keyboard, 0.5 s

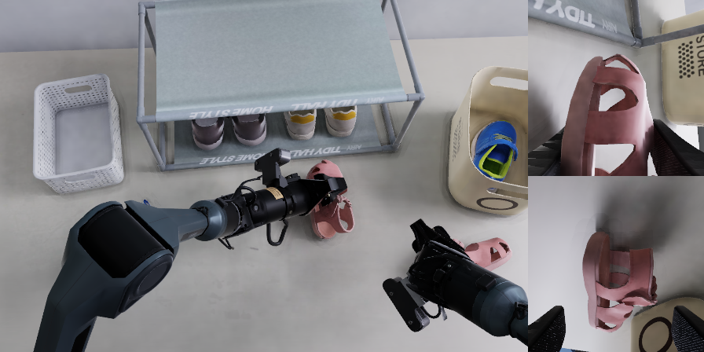R 298 745 188, 43 87 25, -49 -1 87, 72. L 119 806 355, 76 48 43, 56 -83 -7, 49. Camera 855, 0 90 43, 100 0 0

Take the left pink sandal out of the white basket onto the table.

R> z27 L> d1 f1 s1 z22
